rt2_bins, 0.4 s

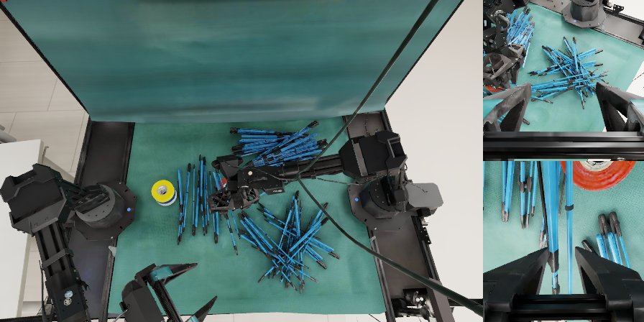R -37 50 110, -8 23 -97, 25 -94 -24, 24. L -258 96 365, 49 -76 -43, -84 -54 1, 70. Camera -287 19 980, 43 -2 -90, -4 -100 0

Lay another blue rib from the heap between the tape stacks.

0 146 166 111 121 126 97 255 128 128 128 128 128 128 0
